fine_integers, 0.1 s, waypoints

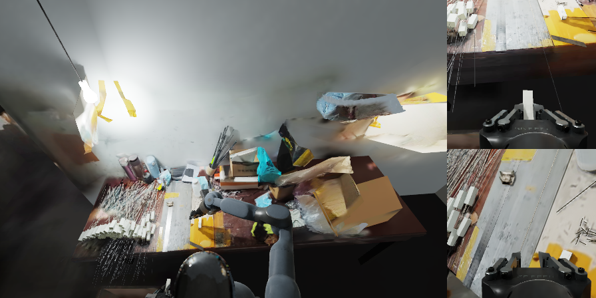R 545 139 69, 11 51 -85, 36 -82 -45, 29. L 202 256 39, 66 -7 -75, -11 -99 0, 16. Camera -71 -49 1284, 70 -3 -71, -7 -100 -3
54497,13852,6902,-25781,-4398,-2740,2862,20183,25595,3881,29003,-1588,10975,1595

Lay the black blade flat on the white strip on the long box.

50424,12636,6837,-26181,-7391,-2764,2946,24037,24978,4310,28875,-1577,11151,0
